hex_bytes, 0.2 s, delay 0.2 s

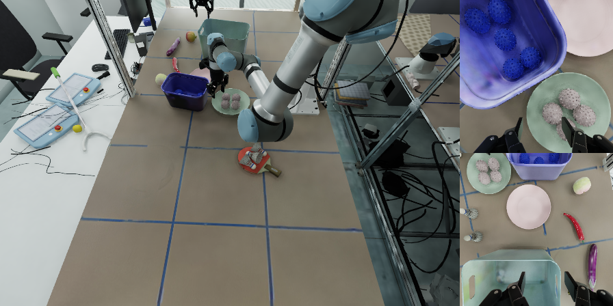R -154 672 1469, 0 100 1, -98 0 22, 70. L -55 873 1017, 1 100 -2, 71 1 71, 69. Camera 988, 1 82 58, 100 -1 0

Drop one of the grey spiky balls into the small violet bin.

8008008008008008003327F87F67FF7F87FA806333
